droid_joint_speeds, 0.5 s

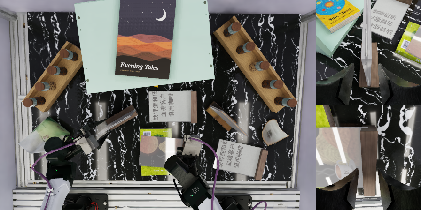R joints 45 91 54 -41 14 48, 214 -111 51, 33 -3 -95, -9 -100 0, 35. L joints 3 90 32 27 59 27, 350 187 105, 50 -83 -25, -86 -51 -1, 42. Camera 516 4 1006, -10 -1 -100, 1 -100 1

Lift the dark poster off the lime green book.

[0.00, 0.00, 0.00, 0.00, 0.00, 0.00, 0.60, 0.00, 0.00, 0.01, -0.01, 0.00, 0.00, 0.51]
